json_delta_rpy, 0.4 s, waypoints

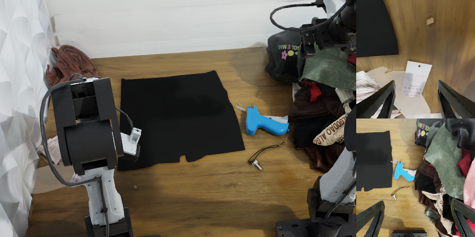R 280 -269 322, 48 1 -88, 3 -100 0, 98. L 224 261 58, -1 0 -100, -99 12 1, 62. Camera -444 143 869, 71 -8 -70, -11 -99 0

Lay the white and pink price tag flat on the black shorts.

{"right": {"position": {"x": 0.0, "y": 0.0, "z": 0.1}}, "left": {"position": {"x": -3.8, "y": 5.7, "z": -5.8}, "rotation": {"roll": -0.1, "pitch": 0.2, "yaw": -9.6}, "grip": 0.67}}
